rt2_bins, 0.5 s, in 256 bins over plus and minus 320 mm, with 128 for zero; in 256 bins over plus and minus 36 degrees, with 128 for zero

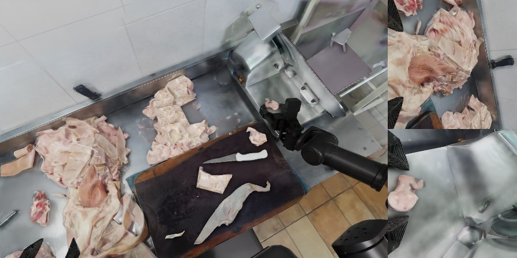R 516 -500 52, 77 -34 -54, -40 -92 0, 72. L 376 424 179, 75 -35 -57, -42 -91 2, 95. Camera 227 33 964, 34 -16 -93, -43 -90 0

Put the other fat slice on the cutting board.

0 129 128 127 128 128 128 61 128 128 128 128 128 128 0
